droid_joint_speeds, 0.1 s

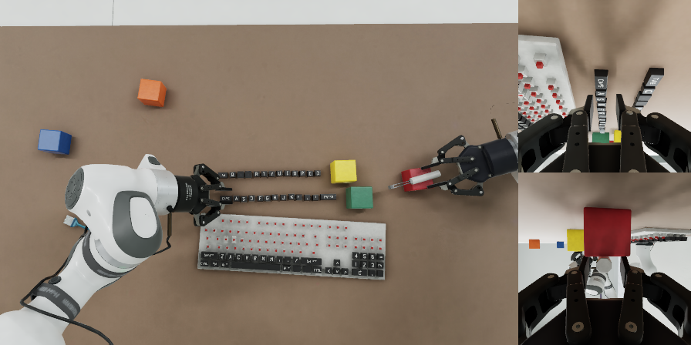R joints -8 36 -16 -99 56 76 32, 532 -377 63, -25 90 -35, -96 -27 0, 40. L joints -20 11 -8 -128 -61 141 -67, 494 85 37, -1 -64 -77, 100 2 -2, 28. Camera 457 4 867, 11 0 -99, -1 -100 0

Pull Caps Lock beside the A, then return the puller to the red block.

[-0.04, -0.13, -0.04, 0.09, -0.03, -0.17, 0.13, 0.54, 0.22, -0.08, 0.17, -0.05, -0.24, -0.51, 0.36, 0.68]
